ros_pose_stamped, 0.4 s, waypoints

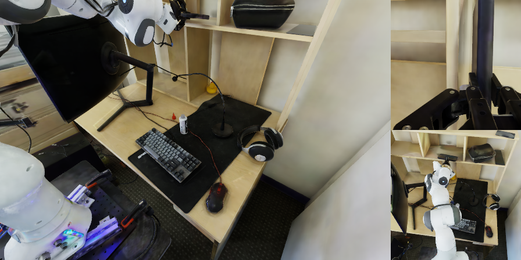R 833 117 523, 98 5 -21, 21 0 98, 18. Camera 100 -455 617, 60 44 -66, 58 -81 -2
pose: {position: {x: 0.8333, y: 0.1168, z: 0.5232}, orientation: {x: 0.536, y: 0.562, z: 0.459, w: 0.431}}
gripper: {position: 0.0176}

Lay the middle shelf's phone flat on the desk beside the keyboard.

pose: {position: {x: 0.8241, y: 0.1138, z: 0.5266}, orientation: {x: 0.533, y: 0.569, z: 0.453, w: 0.433}}
gripper: {position: 0.0000}
